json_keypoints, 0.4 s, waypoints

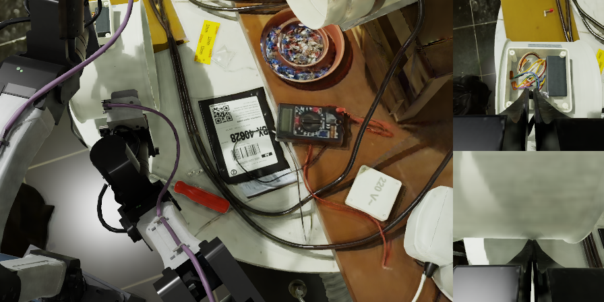R 320 239 81, 79 52 -33, 55 -83 0, 0. L 378 337 242, 68 47 -57, 57 -82 0, 5. Camera 75 -67 1006, 27 13 -95, 43 -90 0
{"right": {"points": [225.4, 176.5, 120.2, 314.4, 247.4, 80.7, 325.5, 230.7, 80.8]}, "left": {"points": [297.1, 280.8, 310.7, 385.4, 326.4, 242.4, 371.2, 347.1, 242.4]}}

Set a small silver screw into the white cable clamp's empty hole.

{"right": {"points": [225.3, 176.8, 120.5, 314.4, 247.5, 81.0, 325.4, 230.8, 81.1]}, "left": {"points": [291.4, 277.9, 309.6, 377.8, 325.0, 240.2, 366.7, 341.7, 240.6]}}
